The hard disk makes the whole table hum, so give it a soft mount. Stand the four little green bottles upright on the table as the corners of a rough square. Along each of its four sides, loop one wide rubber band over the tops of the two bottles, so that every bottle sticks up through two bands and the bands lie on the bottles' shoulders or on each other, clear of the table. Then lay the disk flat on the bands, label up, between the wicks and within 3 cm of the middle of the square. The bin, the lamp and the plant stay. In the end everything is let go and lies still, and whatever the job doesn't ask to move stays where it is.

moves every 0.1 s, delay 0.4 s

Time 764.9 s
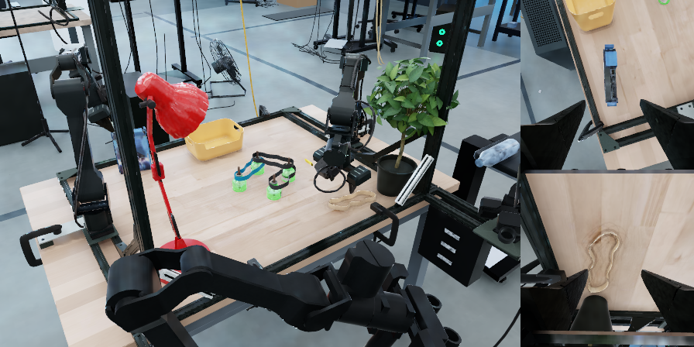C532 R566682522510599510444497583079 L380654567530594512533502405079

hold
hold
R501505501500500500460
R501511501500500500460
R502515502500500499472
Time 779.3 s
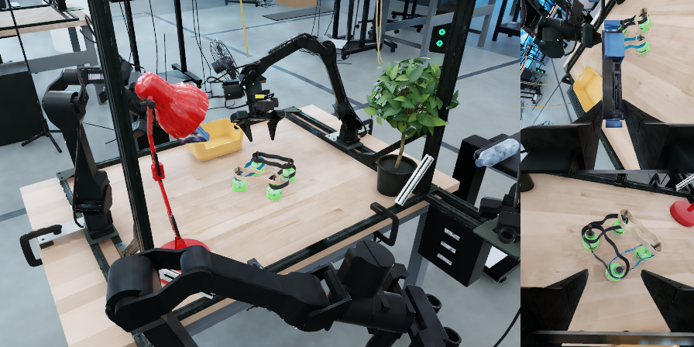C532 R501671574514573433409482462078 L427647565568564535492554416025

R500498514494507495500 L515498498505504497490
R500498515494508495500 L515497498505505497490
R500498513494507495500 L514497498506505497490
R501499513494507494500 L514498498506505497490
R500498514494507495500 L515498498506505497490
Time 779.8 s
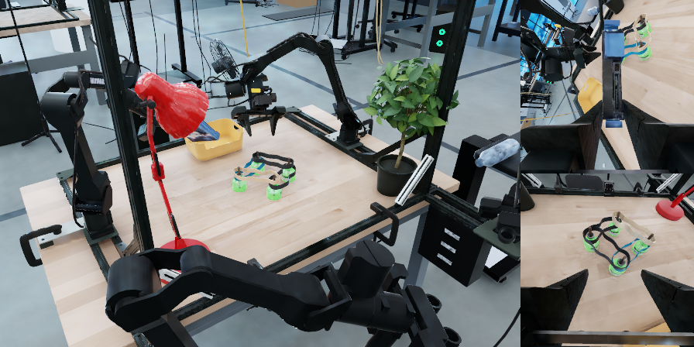C532 R502671581510565425404487476078 L435647564574558535488562422025

R500498515494508495500 L516497498505505497490
R500498514495508495500 L515497498505504497490
R501499513495507495500 L514498498505504497490
R500499512495506495500 L514498498506505497490
R500499509496504496500 L514498498506505497490
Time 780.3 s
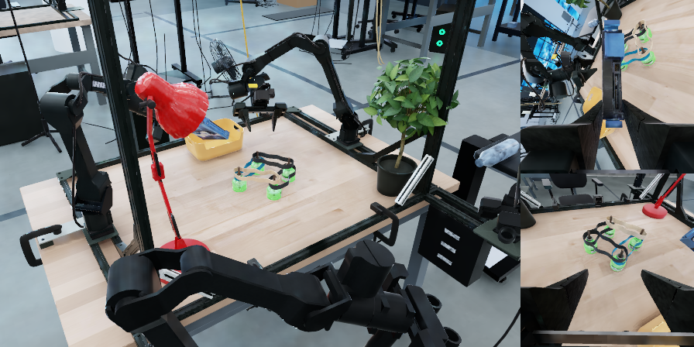C532 R502670587505556418401494490078 L443646563579552533485569429025

R500499506498503498500 L515498498505505497490
R500499503 L515498498506504498490
L515498498506505497490
L515497498506505497490
L514498498505504497490
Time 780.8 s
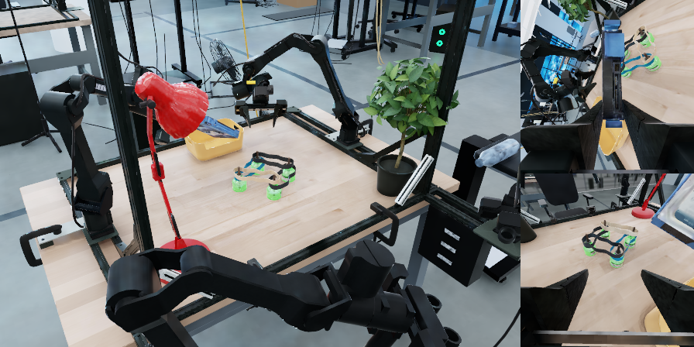C532 R503669592501550414400501499078 L449646562583546532483575436025

L515498498505505497490
L514498498505505497490
L514497498506504497490
L514498498506504498490
L514499499506505498490
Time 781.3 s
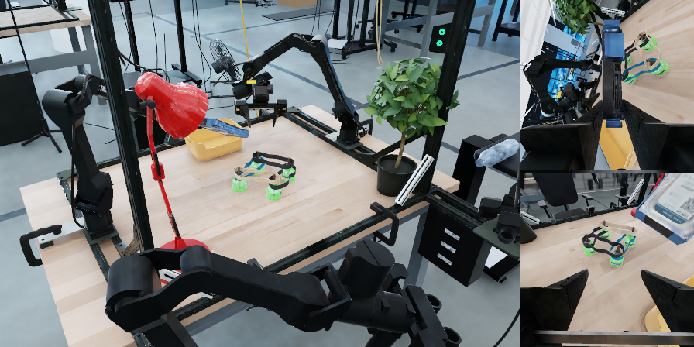C532 R503669592501550413400501500078 L457646561588539528482581445025

L514499499506505497490
L515499498506505497490
L514499497506504497490
L513502498505504497490
L513503499506505497490
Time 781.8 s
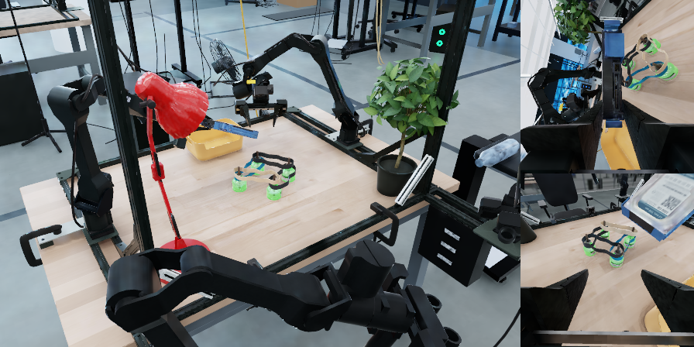C532 R503669592501550413400501500078 L464646560591533525481587454025

L514504499506505497490
L512503499506504497490
L511505498505504497490
L512506499506504497490
L513507498506505497490
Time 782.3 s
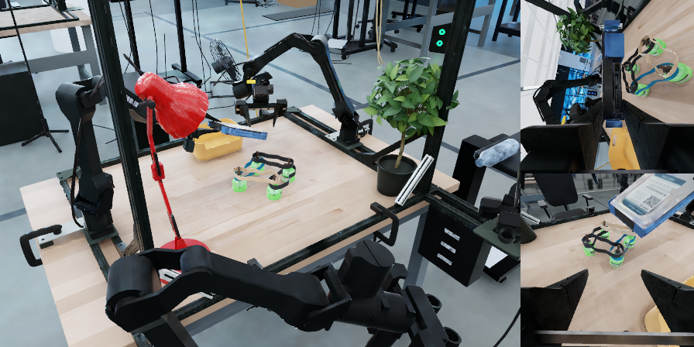C532 R503669592501550413400501500078 L472648559594527520482591463025

L511505498506505497490
L510506499505504498490
L511506499506505497490
L511507499506505497490
L511506498506505497490
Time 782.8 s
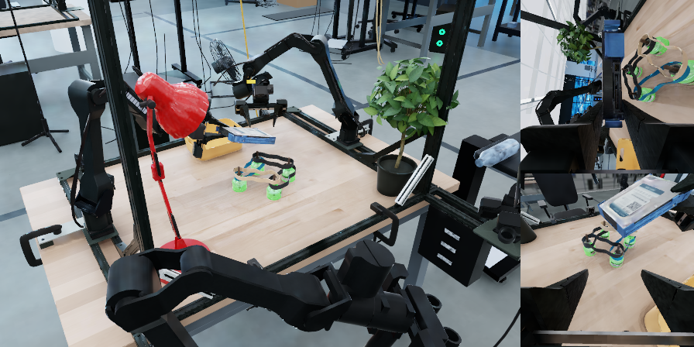C532 R503669592501550413400501500078 L477651558597521515484595472025

L510505499506504498490
L509505499505503498490
L508504499505503498490
L508503499504503497490
L507503500504503498490
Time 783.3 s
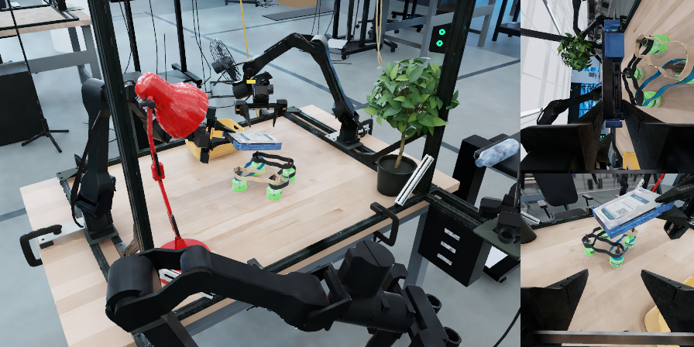C532 R503669592501550413400501500078 L482655557598516510486597481025

L506502500503503498490
L504500500502502499490
L503500500502501499490
L504500501503501499490
L505501500503502498490
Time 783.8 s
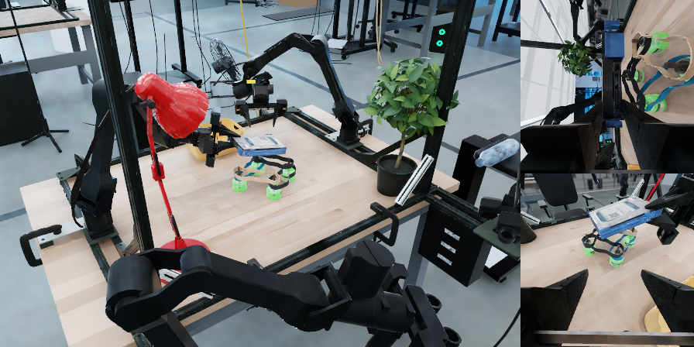C532 R503669592501550413400501500078 L486659556599513505488599488025

L504500500503502498490
L503500500502502499490
L503500500502501499490
L504501500
L504501500502501499490
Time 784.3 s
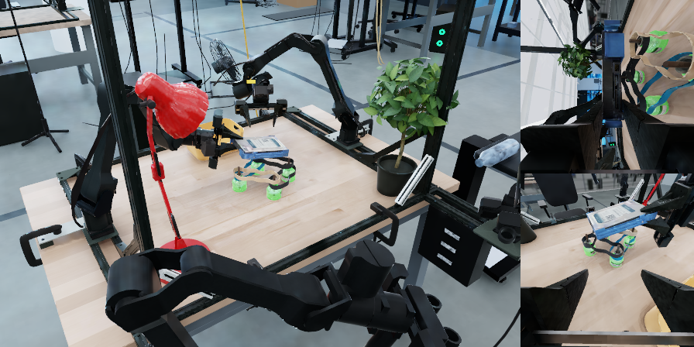C532 R503669592501550413400501500078 L488660555599511503489599491025

L504500500503502499490
L503500500503502499490
L503500500502502498490
L503500500
L503500500502501499490
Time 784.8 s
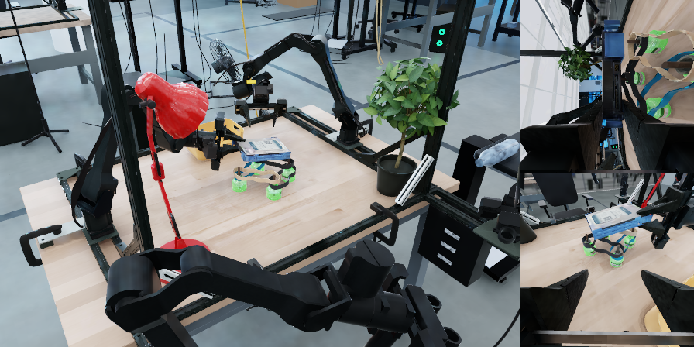C532 R503669592501550413400501500078 L490661555600510501490599494025

L503500501
L503499501502501499490
L502498500
L500497500
L500498500
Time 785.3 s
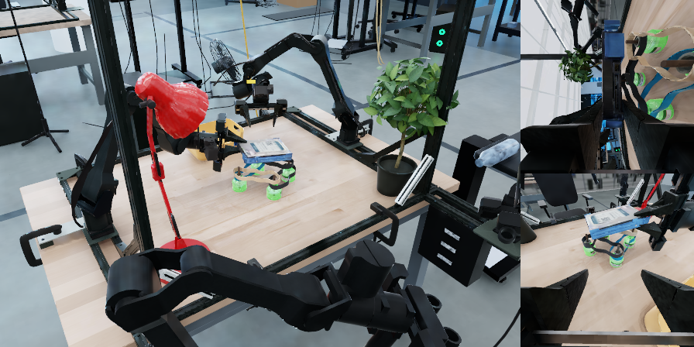C532 R503669592501550413400501500078 L491662555600509499491600497025

L500498501
L500497501
hold
hold
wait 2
L500512501
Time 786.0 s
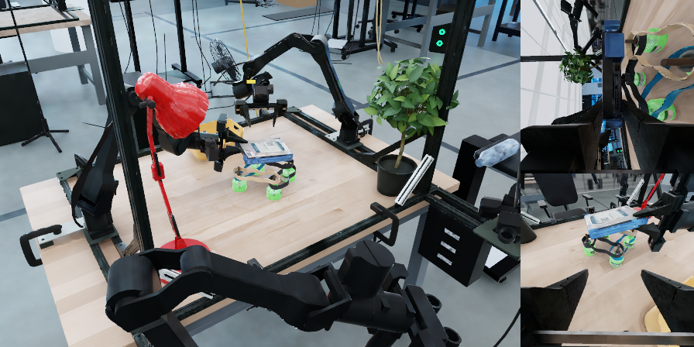C532 R503669592501550413400501500078 L492662555600508498492600498025

L501524502499500500490
L500522502
L500514500
L500506500
L500504500
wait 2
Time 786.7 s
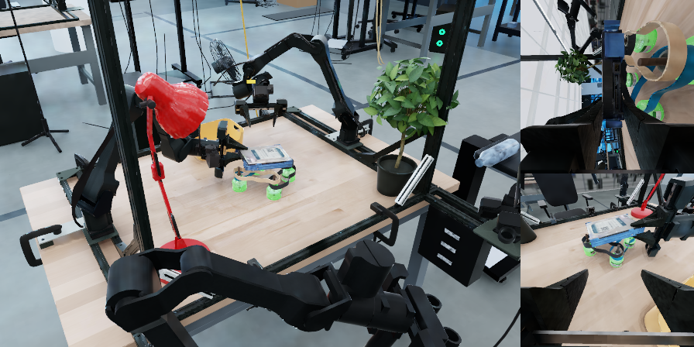C532 R503669592501550413400501500078 L492669555600508498492600497025

L500501500499500500514
hold
L500501500499500501510
L500503500
L500503500500500500513
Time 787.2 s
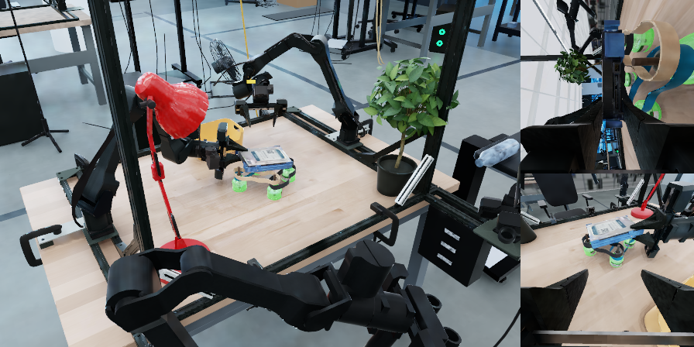C532 R503669592501550413400501500078 L492670555600508498492600497025

L500501500500500500513
L500502500500500501522
L500503500499500501515
L500502500499500500509
hold
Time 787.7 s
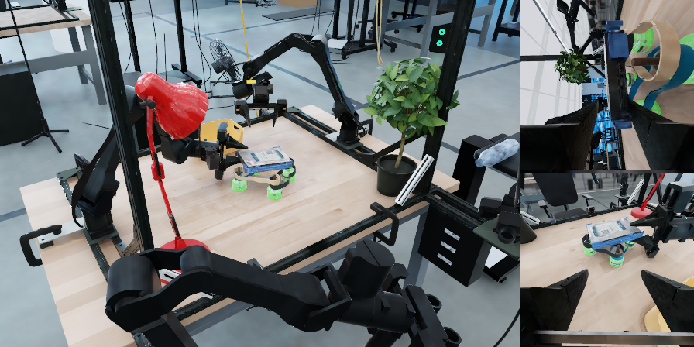C532 R503669592501550413400501500078 L492670555600507498493600497049

L495502500499500503500
L490503500499500505500
L482504500500500507500
L477504500499500508500
L471502501500500509512
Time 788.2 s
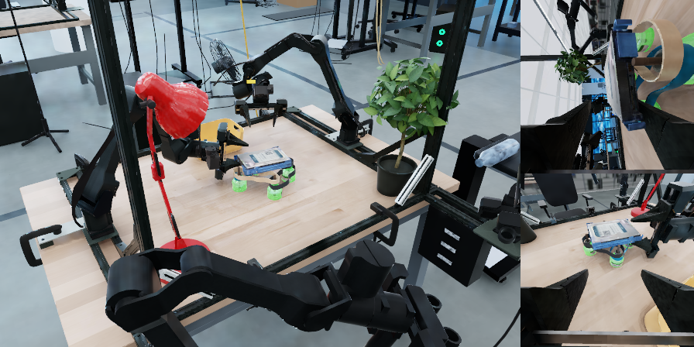C532 R503669592501550413400501500078 L491670555600508498492600496063

L470500500500499510512
L481500500499499507507
L484492499499500507506
L482482499499500508505
L482477500500500508500
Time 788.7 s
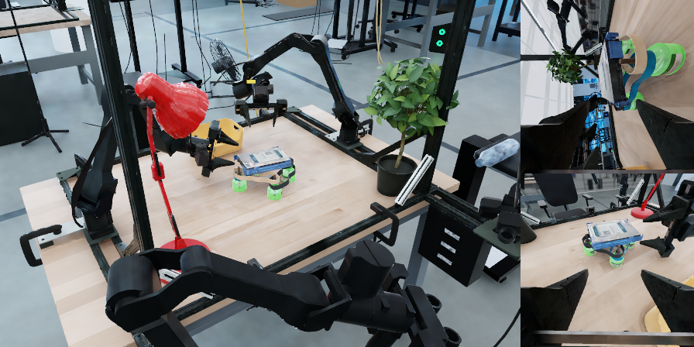C532 R503669592501550413400501500078 L480670556598521498479598497074

L487477499500500506500
L493486499499500504500
L497496499
hold
hold
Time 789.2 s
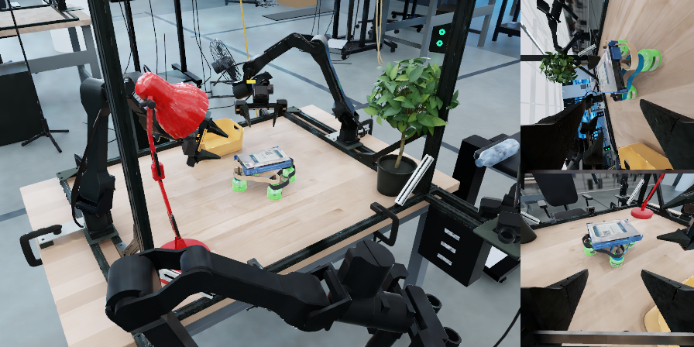C532 R503669592501550413400501500078 L473662556595532498468595498079

hold
hold
hold
hold
hold
hold
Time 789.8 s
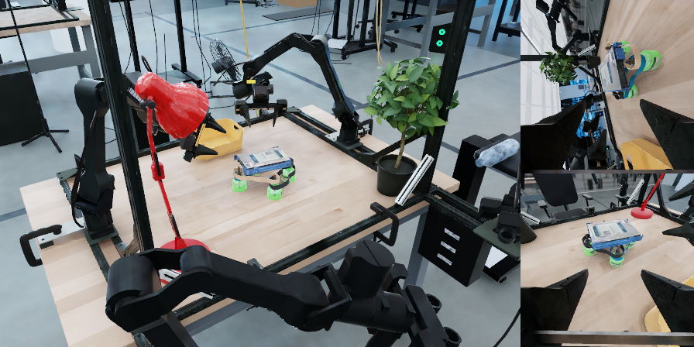C532 R503669592501550413400501500078 L472661556594534498466594497079

hold
hold
hold
hold
hold
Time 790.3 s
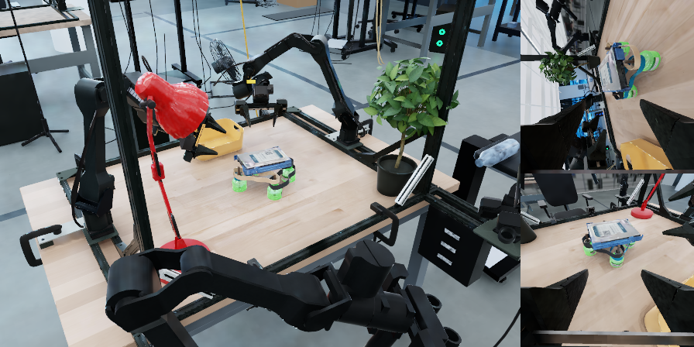C532 R503669592501550413400501500078 L472661556594534498466594497079

hold
hold
hold
hold
hold
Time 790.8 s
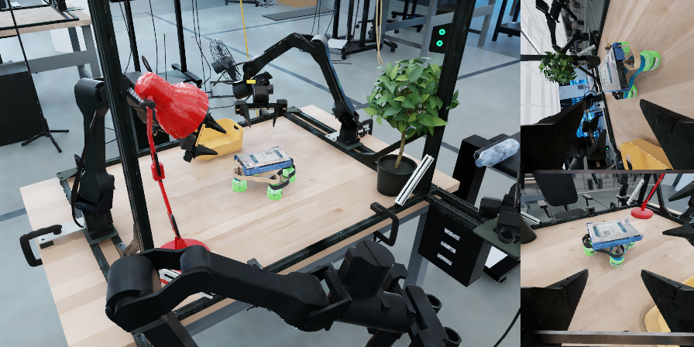C532 R503669592501550413400501500078 L472661556594534498466594497079

done
